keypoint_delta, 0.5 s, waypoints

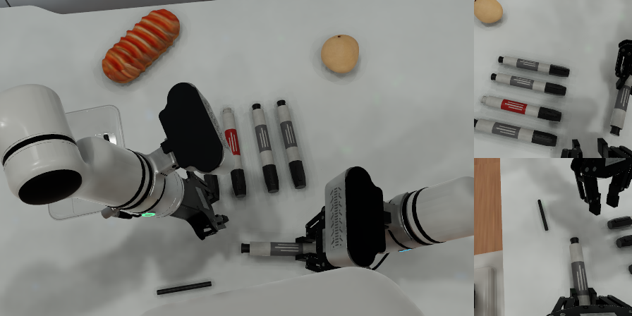R 92 725 153, -50 86 2, 4 0 100, 18. L -30 690 199, 37 92 12, 40 -4 -92, 28. Camera 774, 0 93 37, 100 0 0

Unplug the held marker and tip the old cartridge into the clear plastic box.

R529500511500499525500499488 L517501495474507480500504478
